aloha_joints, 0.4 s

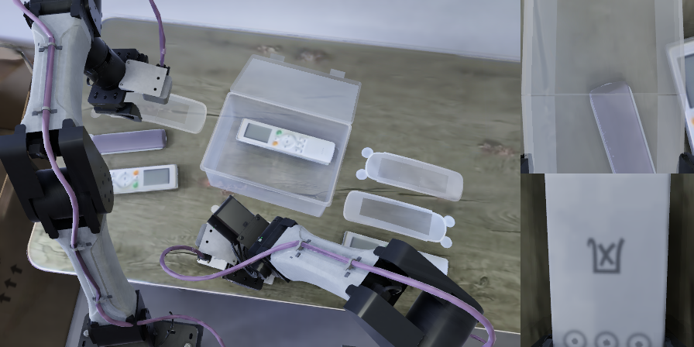R joints 58 104 52 -24 -7 -21, 160 76 19, 2 29 -96, 99 -16 -2, 42. L joints 15 121 114 -86 17 109, 395 285 167, 2 -30 -95, -100 6 -4, 58. Camera -13 15 949, 36 5 -93, 13 -99 0
[0.257, 2.118, 1.988, -1.494, 0.296, 1.904, 0.65, 1.021, 1.809, 0.913, -0.411, -0.128, -0.364, 0.47]

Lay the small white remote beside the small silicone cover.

[0.257, 2.118, 1.988, -1.494, 0.296, 1.904, 0.49, 1.024, 1.805, 0.902, -0.390, -0.107, -0.358, 0.30]
